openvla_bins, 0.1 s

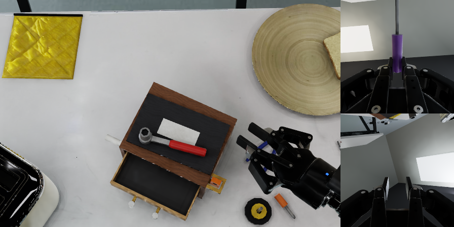R 138 39 895, -76 -55 34, -64 59 -48, 33. L -411 85 865, -1 -96 29, -100 -1 -8, 16. Camera 1175, 0 -33 -94

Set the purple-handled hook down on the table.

125 129 120 140 127 130 100 129 124 116 128 128 128 0
